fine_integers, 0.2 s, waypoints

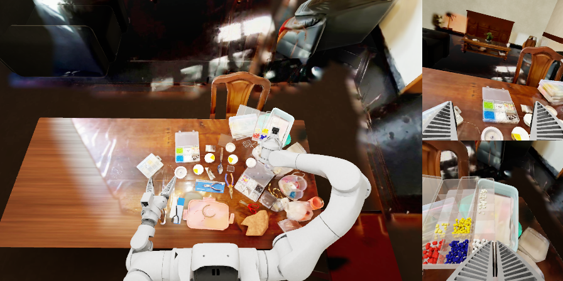R 597 -342 266, 55 -32 -77, -34 -93 14, 3. L 373 254 266, 92 -11 -37, -3 -97 22, 119. Camera 50 21 1415, 42 -1 -91, 0 -100 1
59687,-34189,26585,27083,-4135,9198,261,37271,25394,26564,24380,1489,16317,11866

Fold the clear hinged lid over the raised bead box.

60553,-28401,26759,28128,-2261,9821,0,39717,25056,25615,23264,2431,15281,11872
